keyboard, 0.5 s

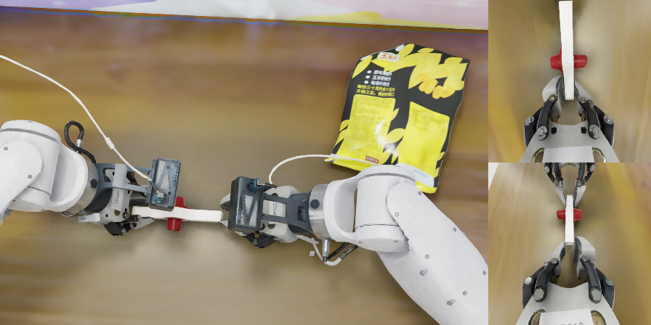R -25 1014 231, -86 51 8, 9 1 100, 14. L -143 1037 242, 53 84 -5, -9 0 -100, 16. Camera 1055, 0 96 30, 100 0 0

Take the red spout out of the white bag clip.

R> a10 r24 w1 j5 x14 L> a1 x16
